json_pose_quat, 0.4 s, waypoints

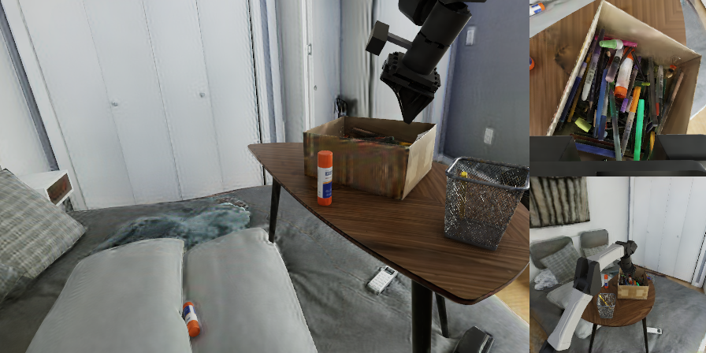R 547 -9 149, 48 16 -86, 73 -62 29, 21. Camera 32 465 304, 88 -28 -39, -32 -94 -6
{"arm": {"position": [0.547, -0.009, 0.149], "rotation": [0.037, 0.861, 0.436, 0.261], "gripper": 0.021}}

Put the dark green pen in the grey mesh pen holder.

{"arm": {"position": [0.572, -0.011, 0.086], "rotation": [0.048, 0.864, 0.446, 0.227]}}
